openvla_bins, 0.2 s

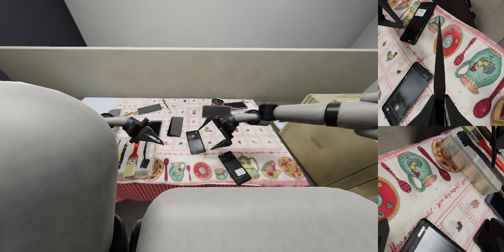R 70 51 491, -80 57 15, -57 -82 7, 89. L -115 60 468, 82 53 20, -51 85 -15, 8. Base. Camera 508, 0 -71 -70

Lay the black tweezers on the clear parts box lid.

126 128 137 144 129 104 254 105 127 130 142 124 152 0 128 128 128
